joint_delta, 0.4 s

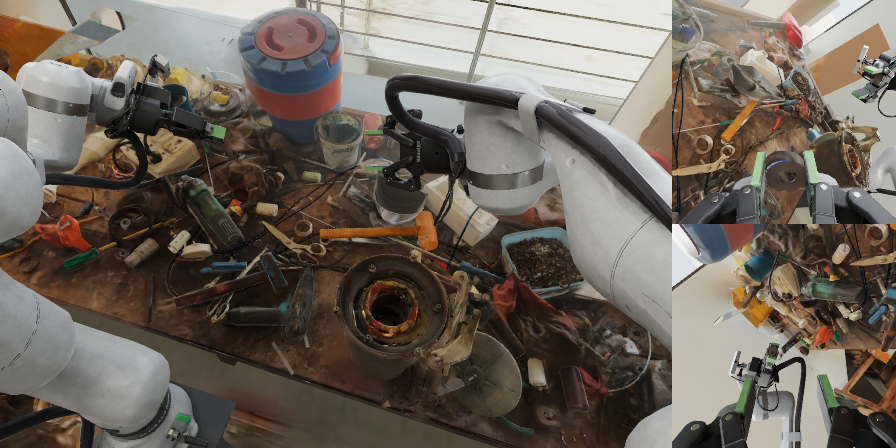R joints 43 -8 -15 -129 83 137 18, 492 46 389, 19 89 -42, -64 -22 -74, 58. L joints 1 -6 30 -132 -63 95 72, 487 365 345, 28 -88 -38, -43 -47 77, 36. Camera -84 -62 975, 55 17 -81, 29 -96 0

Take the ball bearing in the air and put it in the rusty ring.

R400351474440164431679501 L556425478457702690236464
